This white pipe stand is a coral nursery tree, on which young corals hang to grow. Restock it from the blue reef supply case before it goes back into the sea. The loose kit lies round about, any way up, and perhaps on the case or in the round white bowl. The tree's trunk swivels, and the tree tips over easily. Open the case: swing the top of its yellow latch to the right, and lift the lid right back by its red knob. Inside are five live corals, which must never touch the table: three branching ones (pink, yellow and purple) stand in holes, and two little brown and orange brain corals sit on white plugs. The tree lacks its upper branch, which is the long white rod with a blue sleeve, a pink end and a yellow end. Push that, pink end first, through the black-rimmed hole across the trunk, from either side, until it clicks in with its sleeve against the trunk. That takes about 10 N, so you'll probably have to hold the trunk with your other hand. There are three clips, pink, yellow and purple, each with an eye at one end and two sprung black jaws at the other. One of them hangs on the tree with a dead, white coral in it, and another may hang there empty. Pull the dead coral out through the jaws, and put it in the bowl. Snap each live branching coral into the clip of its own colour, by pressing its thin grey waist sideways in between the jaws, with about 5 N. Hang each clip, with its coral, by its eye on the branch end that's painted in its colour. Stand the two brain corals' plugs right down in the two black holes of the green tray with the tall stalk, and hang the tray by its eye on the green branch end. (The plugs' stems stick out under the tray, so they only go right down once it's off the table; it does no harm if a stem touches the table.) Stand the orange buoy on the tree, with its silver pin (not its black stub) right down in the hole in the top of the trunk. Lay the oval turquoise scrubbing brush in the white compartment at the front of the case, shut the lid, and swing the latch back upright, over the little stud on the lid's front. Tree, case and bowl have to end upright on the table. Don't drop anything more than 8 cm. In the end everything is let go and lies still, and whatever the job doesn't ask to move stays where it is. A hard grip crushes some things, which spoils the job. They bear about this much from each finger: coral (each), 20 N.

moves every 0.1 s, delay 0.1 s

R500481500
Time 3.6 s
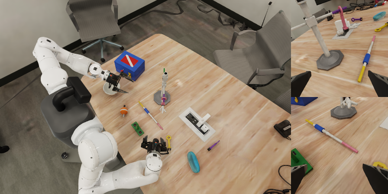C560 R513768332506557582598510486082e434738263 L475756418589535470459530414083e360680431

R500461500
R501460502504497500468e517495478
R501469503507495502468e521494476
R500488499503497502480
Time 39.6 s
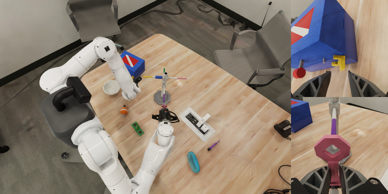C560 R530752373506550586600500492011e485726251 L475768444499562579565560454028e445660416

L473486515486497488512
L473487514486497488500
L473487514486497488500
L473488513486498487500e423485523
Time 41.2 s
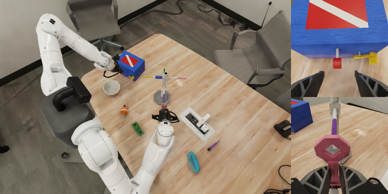C560 R530752373506550586600500493011e485726251 L453756457528586543582502442044e381644432

L496498502
L498500501
hold
hold
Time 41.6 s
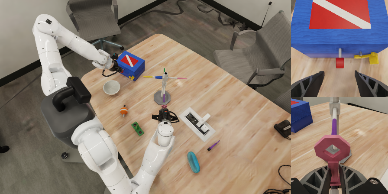C560 R530752373506550586600500493011e485726251 L452756457529586541582500443044e378645431

hold
L504512505
L508524511
L509527513
L509524512
L507517509
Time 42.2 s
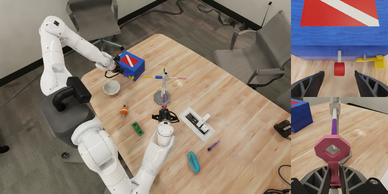C560 R530752373506550586600500493011e485726251 L454765461529587541582500443044e384649434

L505512508
L504506505500500500465
L502502502500500500465
L502500500500500500477
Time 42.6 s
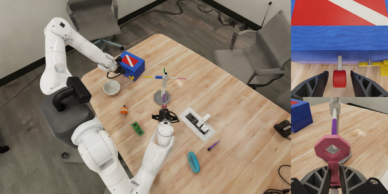C560 R530752373506550586600500493011e485726251 L456769463528587541582500443016e388652436

L501500500500500500494
L501500500500500500494
L501500500500500500493
L503489502
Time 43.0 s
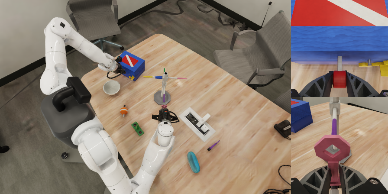C560 R530752373506550586600500493011e485726251 L456769463528587541582500443016e388651436

L505479505501500499490
L507471508
L508469510
L511465515502500499490
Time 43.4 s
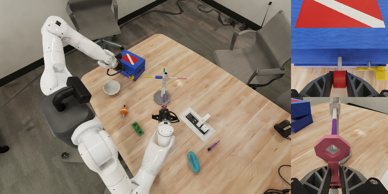C560 R530752373506550586600500493011e485726251 L457761465528587541582500443016e385648434

L514462519
L517462524502500498490e495493496
L520463528503500498490e499495497
L522467531502500498490
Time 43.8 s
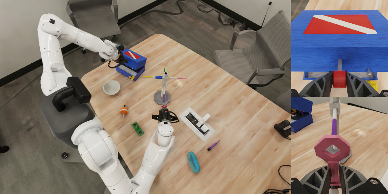C560 R530752373506550586600500493011e485726251 L462748472529586542582501443016e383644432

L523469533502500498490
L522476532
L520483530502500499490
L515488523
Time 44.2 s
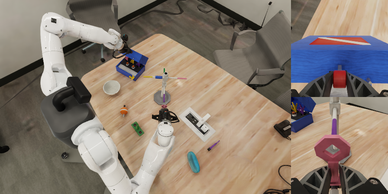C560 R530752373506550586600500493011e485726251 L471737485531584544582500443016e388643432

L515493522
L518493527
L515495523501500499490
L516498523
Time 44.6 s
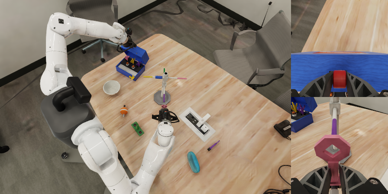C560 R530752373506550586600500493011e485726251 L478733494532583545582500443016e396643433

L519500527
L515501522
L514503520501500500490
L516505523
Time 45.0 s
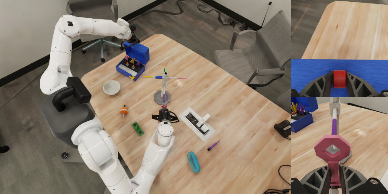C560 R530752373506550586600500493011e485726251 L484733504532583546582500443016e405647433

L513505520501500500490
L510505515
L505503508501500500521
L502501502501500500521
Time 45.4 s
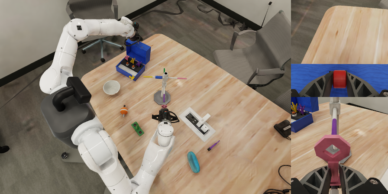C560 R530752373506550586600500493011e485726251 L489734511533582547582500443018e412651434

L500500500500500500515
hold
hold
hold
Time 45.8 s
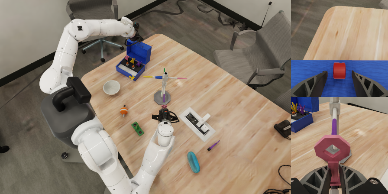C560 R530752373506550586600500493011e485726251 L489735511533582547582500443035e412651434

hold
L497491495
L494483490
L487487483500502500500
L481498478500504500500
L477510475499505500500e462497503
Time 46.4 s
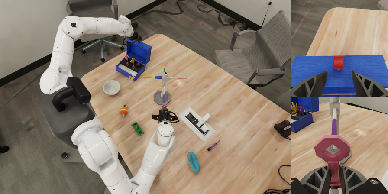C560 R530752373506550586600500493011e485726251 L485730505534582547580500440035e404647433

L477515474499506500500e462502503
L482514477499505500500
L482513478499505500500
L478515476500506500500
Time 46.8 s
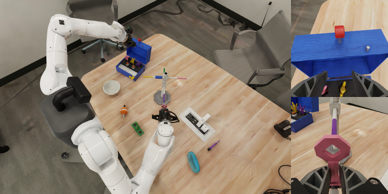C560 R530752373506550586600500493011e485726251 L477735496538582544575501434035e391647434

L480515478499505500500
L481515477499506500500
L480514476500507499500
L481515477499505500500
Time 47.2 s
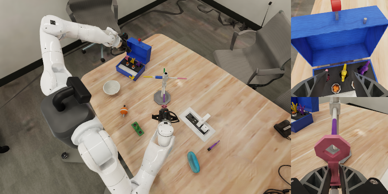C560 R530752373506550586600500493011e485726251 L469740489541581541570501428035e382648434

L481515477498505500500
L481513478499506500500e468517495
L481514478499505500500e469520495
L490508486
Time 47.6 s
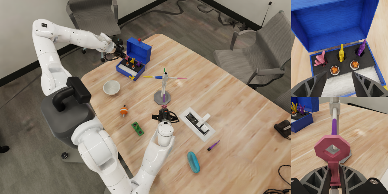C560 R530752373506550586600500493011e485726251 L461746480544582537563501422035e369654432

L492507489499502499500
L491506490500503500500
L491508488
L494506490499502500500
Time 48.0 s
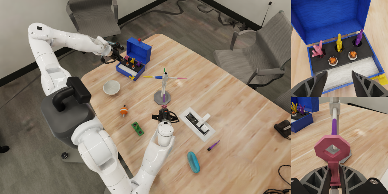C560 R530752373506550586600500493011e485726251 L457748476545582535561500421035e363657430

L494505493
L495504494500501500500
L496504494500502500500
L496504494
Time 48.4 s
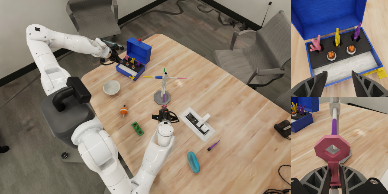C560 R530752373506550586600500493011e485726251 L455750474546582534559501419035e361658429

L496503495
L496503495500501500500
L498501497
L499501498
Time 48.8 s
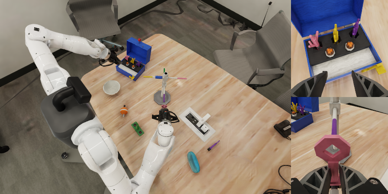C560 R530752373506550586600500493011e486726251 L454751472547582534558500419035e360657429

hold
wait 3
R495498499498492498490
R490496497496484497490
R492494496495482496490
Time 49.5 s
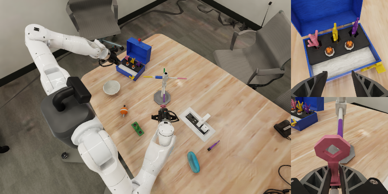C560 R527751373499552586600499501011e488724250 L454751472547582533558500419035e360657429

R492495497496483496490
R497497499498490497490
R497498498497491498490
R494498498497488498490
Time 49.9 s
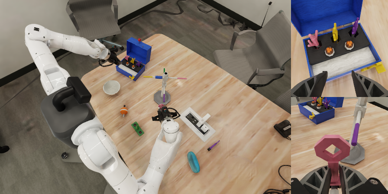C560 R524749372484556581597495522011e496718251 L454751472547582533558500419035e360657429

R496496498497489497490
R496498498497490498490
R496497499498490498490
R497497498498491498490
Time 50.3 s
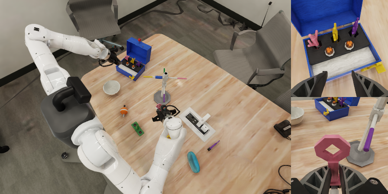C560 R521748371472560575592494540011e501715254 L454751472547582533558500419035e360657429

R497498498498493498490
R498498499498493498490
R497498499498493498490
R498498500498494498490
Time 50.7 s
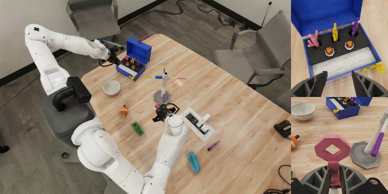C560 R519747370466563570587493549011e504714256 L454751472547582533558500419035e360657429

R496499500499494499490
R497498500499494499490
R498498500499495499490
R498498500499495499490
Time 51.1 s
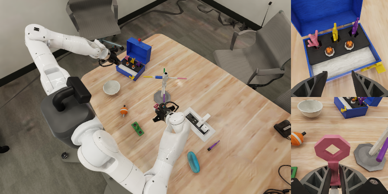C560 R518746369461565565582492556011e506713259 L454751472547582533558500419035e360657429

R497499500498494499490
R497498500498494499490
R497498500499494499490
R497498500499494499490e508490504
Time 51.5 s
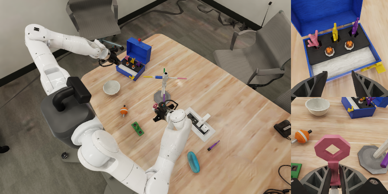C560 R516745369457567560577493563011e509712261 L454751472547582533558500419035e360657429

R497498500499494499490e509488504
R500499499499497498490
hold
hold
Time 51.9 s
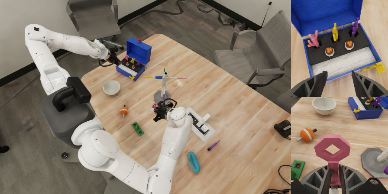C560 R515745369454568557572492568011e511709262 L454751472547582533558500419035e360657429

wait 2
L506498486501506499500
L512496473502511499500
L514496466503513499500
L516496466503513499505
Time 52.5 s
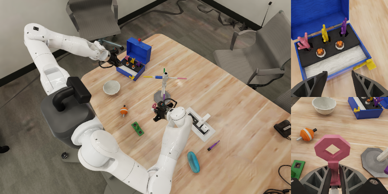C560 R515745369454569557573492568011e511709262 L457750465551580531550502413035e360656428

L516498465502513500505
L517497465502513500500
L511498477501508500500
L512498478501508501500
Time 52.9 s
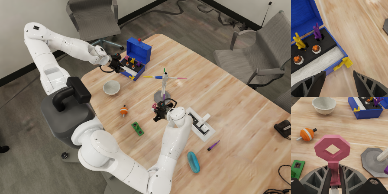C560 R515745369454569557573492568011e511709262 L463748452556579525534505406040e361655429

L516498473502510501500
L519496467502512500500
L512498477501508500500e510496504
L513498478501509501500e513493504
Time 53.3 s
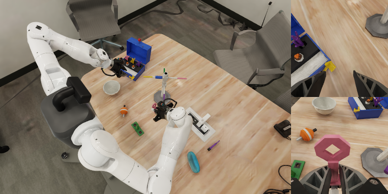C560 R515745369454569557573492568011e511709262 L469747441558579519520508402040e365654430

L517498473501511501500
L520496467501513501500
L513498478501509501500
L513498478500509501500
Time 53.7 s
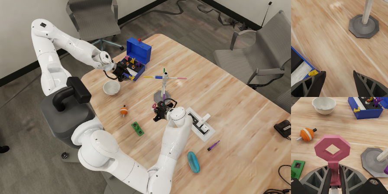C560 R515745369454569557573492568011e511709262 L475746431559580511505510401040e373651432

L517498473500511501500
L521496468501513501500
L512498479500509501500
L512498479500509501500
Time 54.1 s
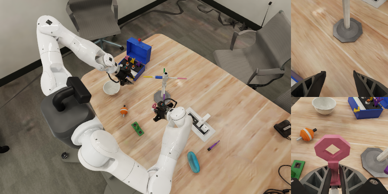C560 R515745369454569557573492568011e511709262 L481745420560580503490511401040e382647433

L517498475500511502500
L521497470500513502500
L521497470500514501500
L521497469499514501500
